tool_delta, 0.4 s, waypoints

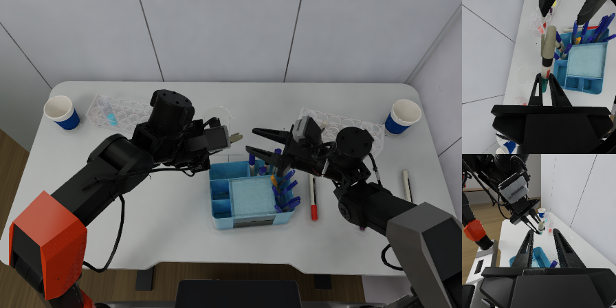R 41 581 323, -94 0 35, 35 0 94, 35. L -37 630 344, 64 63 44, 20 41 -89, 14. Camera 853, -1 89 45, 100 1 0

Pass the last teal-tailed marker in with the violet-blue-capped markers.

R497497535501499500501 L500500500500500500486
